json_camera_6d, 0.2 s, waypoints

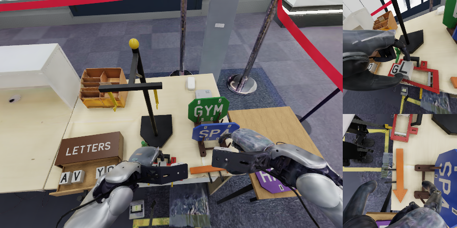R 170 126 478, -29 57 77, -10 -82 56, 77, tips 72 59 132, 64 161 132, 38 110 68, 21 117 74, -1 120 70. L -38 196 552, 32 62 71, -4 76 -65, 32, tips 54 -108 131, 45 -158 139, 17 -115 74, -1 -124 83, -22 -128 77. Camera 638, -3 -58 -82
{"right": {"position": [0.170, 0.126, 0.478], "rotation": [-0.953, -0.084, -0.292, -0.100, -0.820, 0.564], "gripper": 0.077, "thumb": [0.072, 0.059, 0.132], "index": [0.064, 0.161, 0.132], "middle": [0.038, 0.110, 0.068], "ring": [0.021, 0.117, 0.074], "little": [-0.001, 0.120, 0.070]}, "left": {"position": [-0.038, 0.196, 0.552], "rotation": [0.945, -0.186, -0.268, -0.035, 0.758, -0.651], "gripper": 0.032, "thumb": [0.054, -0.108, 0.131], "index": [0.045, -0.158, 0.139], "middle": [0.017, -0.115, 0.074], "ring": [-0.001, -0.124, 0.083], "little": [-0.022, -0.128, 0.077]}}

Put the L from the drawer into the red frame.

{"right": {"position": [0.170, 0.126, 0.478], "rotation": [-0.953, -0.085, -0.292, -0.100, -0.820, 0.564], "gripper": 0.078, "thumb": [0.072, 0.059, 0.132], "index": [0.064, 0.162, 0.132], "middle": [0.038, 0.110, 0.068], "ring": [0.021, 0.117, 0.074], "little": [-0.001, 0.120, 0.070]}, "left": {"position": [-0.033, 0.196, 0.554], "rotation": [0.944, -0.186, -0.273, -0.037, 0.761, -0.648], "gripper": 0.000, "thumb": [0.054, -0.108, 0.131], "index": [0.045, -0.158, 0.139], "middle": [0.017, -0.115, 0.074], "ring": [-0.001, -0.124, 0.083], "little": [-0.022, -0.128, 0.077]}}
